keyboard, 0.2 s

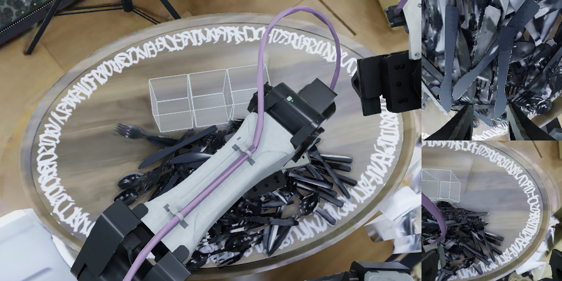R 240 500 263, -10 87 48, 98 0 21, 90. L 50 693 179, -20 98 1, 36 9 -93, 27. Camera 805, 0 95 33, 100 0 0

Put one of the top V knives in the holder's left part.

L> x1
